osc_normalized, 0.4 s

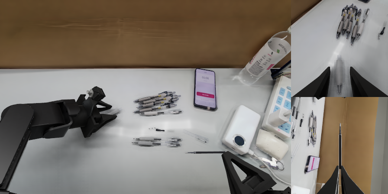R 427 -86 143, 90 44 -3, -1 9 100, 4. L 590 177 20, 35 -72 -60, -90 -44 0, 35. Camera 384 106 485, 48 -7 -87, -5 -100 5

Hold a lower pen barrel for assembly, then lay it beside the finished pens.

[0.000, 0.000, 0.000, 0.000, 0.000, 0.000, 1.00, 0.000, -0.004, -0.041, 0.000, 0.000, 0.000, 0.31]
